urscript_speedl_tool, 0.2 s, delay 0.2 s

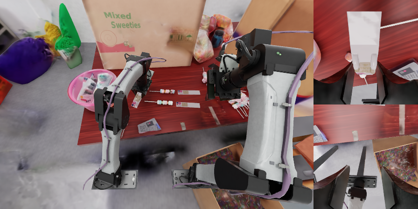R 234 392 277, -2 89 45, 100 2 0, 55. L -96 592 433, -7 98 19, 92 14 -37, 37. Camera 700, 1 85 52, 100 -1 0

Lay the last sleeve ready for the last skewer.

speedl(in_tool([0.000, 0.000, 0.000, 0.00, 0.00, 0.00]), a=5) # right
rq_move(94) # right
speedl(in_tool([0.040, -0.050, 0.062, 0.11, 0.04, -0.28]), a=5) # left
rq_move(157) # left
